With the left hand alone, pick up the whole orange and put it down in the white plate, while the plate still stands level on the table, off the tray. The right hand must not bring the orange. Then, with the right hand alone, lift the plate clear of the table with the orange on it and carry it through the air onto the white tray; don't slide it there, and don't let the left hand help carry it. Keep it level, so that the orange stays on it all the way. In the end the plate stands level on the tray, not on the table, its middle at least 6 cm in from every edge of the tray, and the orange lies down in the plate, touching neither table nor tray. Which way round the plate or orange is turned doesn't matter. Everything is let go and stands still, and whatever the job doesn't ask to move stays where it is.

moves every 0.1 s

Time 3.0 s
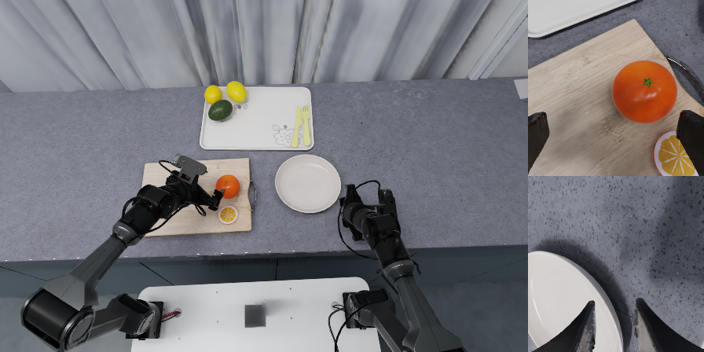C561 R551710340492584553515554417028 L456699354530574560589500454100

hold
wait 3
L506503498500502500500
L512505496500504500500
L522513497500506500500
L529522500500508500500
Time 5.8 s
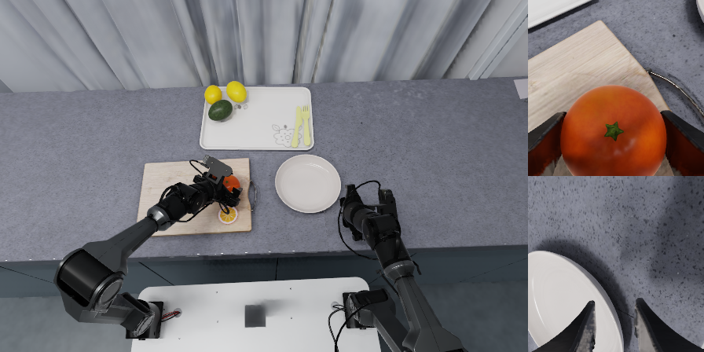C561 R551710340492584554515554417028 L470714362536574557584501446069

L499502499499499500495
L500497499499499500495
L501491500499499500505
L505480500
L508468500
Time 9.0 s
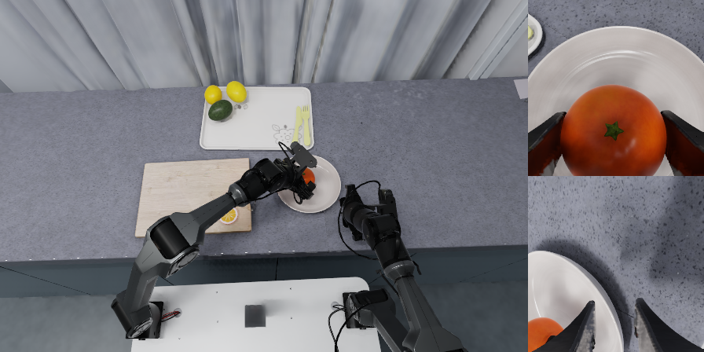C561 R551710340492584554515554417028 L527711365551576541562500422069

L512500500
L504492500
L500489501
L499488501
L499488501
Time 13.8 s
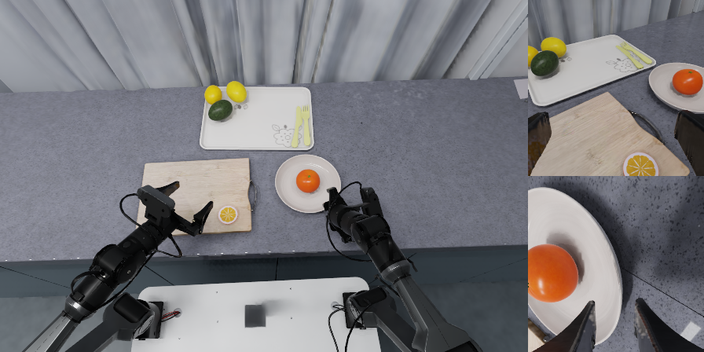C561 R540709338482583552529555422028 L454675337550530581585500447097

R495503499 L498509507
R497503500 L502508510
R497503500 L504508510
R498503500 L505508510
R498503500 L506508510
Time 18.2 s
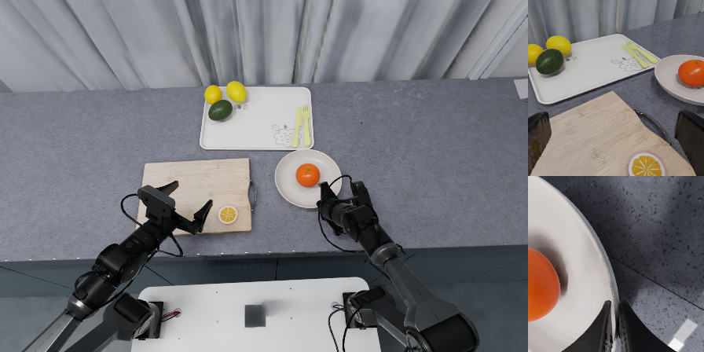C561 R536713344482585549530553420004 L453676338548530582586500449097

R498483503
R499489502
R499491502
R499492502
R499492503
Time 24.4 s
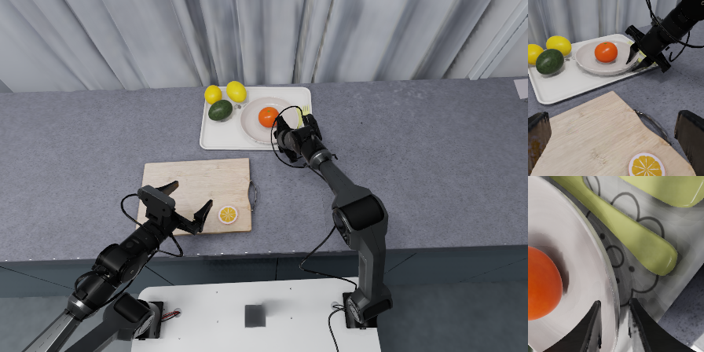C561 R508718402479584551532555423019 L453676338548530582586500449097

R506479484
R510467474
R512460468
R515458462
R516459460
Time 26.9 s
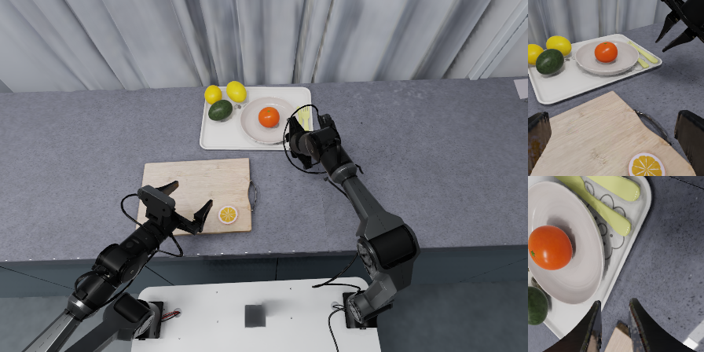C561 R516696384479583551532555423019 L453676338548530582586500449097

hold
hold
hold
hold
hold
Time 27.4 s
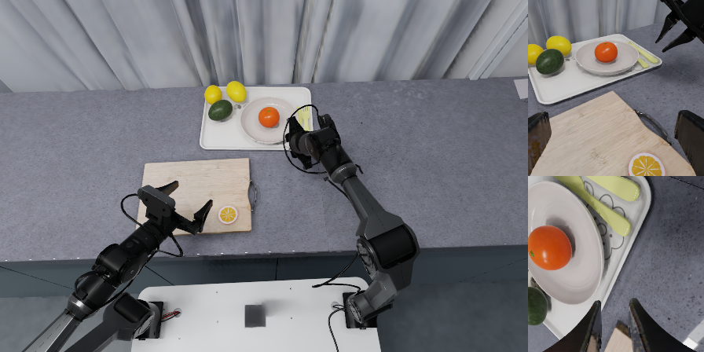C561 R516696384479584551532555423019 L453676338548530582586500449097

done
